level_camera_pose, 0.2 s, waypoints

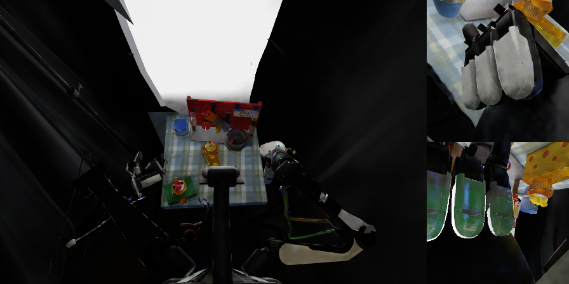R 208 896 345, -48 86 -20, -2 -24 -97, 89, tips 44 136 70, 56 24 87, 27 85 -5, 45 78 -12, 57 81 -32. L -290 927 429, -8 40 91, 99 17 2, 82, tips 32 -128 75, 37 -21 85, 18 -76 6, 34 -76 -8, 48 -75 -21. Camera 1076, -1 88 47, 100 1 0
R552724336452586480498476403089t500500500i500500500m500500500r500500500l500500500 L428732357492540591599517502082t500500500i500500500m500500500r500500500l500500500

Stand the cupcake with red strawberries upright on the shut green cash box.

R559723337452586481495475403093t500499500i500501500 L428732357492540591599517502087t500501500
